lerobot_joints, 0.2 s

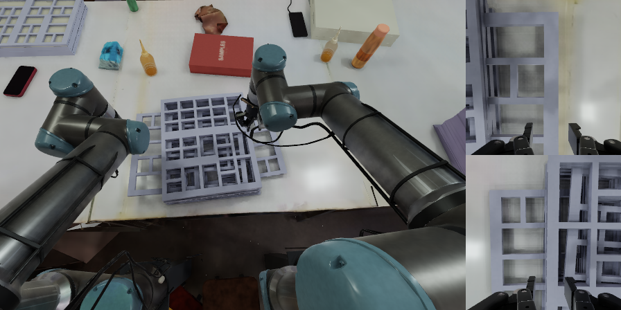R joints 94 -81 109 -117 -90 0, 500 -111 141, -1 1 -100, -8 100 1, 38. L joints 81 -86 119 -122 -91 -10, 468 335 117, -1 -2 -100, -2 100 -2, 45. Camera 116 8 818, 38 -5 -92, -6 -100 3
{"right_j1.pos": 93.9, "right_j2.pos": -81.0, "right_j3.pos": 108.6, "right_j4.pos": -117.0, "right_j5.pos": -89.8, "right_j6.pos": -0.3, "right_grip.pos": 43, "left_j1.pos": 80.7, "left_j2.pos": -86.4, "left_j3.pos": 119.0, "left_j4.pos": -121.9, "left_j5.pos": -91.1, "left_j6.pos": -10.0, "left_grip.pos": 52}

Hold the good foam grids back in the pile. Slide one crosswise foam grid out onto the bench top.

{"right_j1.pos": 94.8, "right_j2.pos": -77.6, "right_j3.pos": 110.0, "right_j4.pos": -121.1, "right_j5.pos": -89.9, "right_j6.pos": 0.3, "right_grip.pos": 43, "left_j1.pos": 80.9, "left_j2.pos": -83.6, "left_j3.pos": 120.6, "left_j4.pos": -125.9, "left_j5.pos": -91.4, "left_j6.pos": -9.6, "left_grip.pos": 51}
